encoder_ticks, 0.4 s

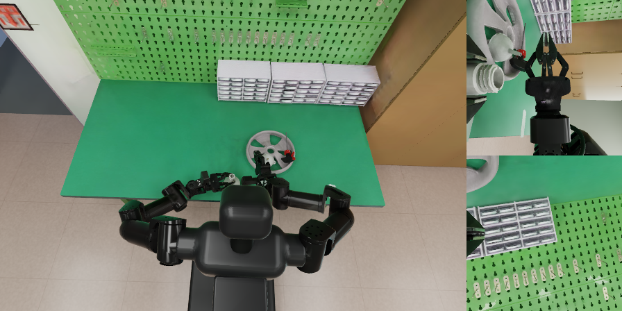R joints -51 -43 96 -112 -1 47 -41, 533 -80 186, 95 31 -4, 10 -18 98, 0. L joints -22 51 -68 -93 42 -24 -21, 398 44 137, 36 -93 -10, -93 -36 -1, 35. Camera -151 36 1397, 48 1 -88, 5 -100 2
1472,1561,3138,778,2042,2579,1580,0,1799,2634,1274,987,2530,1775,1808,35

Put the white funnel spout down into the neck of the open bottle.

1540,1511,3063,788,1924,2414,1547,50,1799,2636,1275,987,2531,1778,1809,0
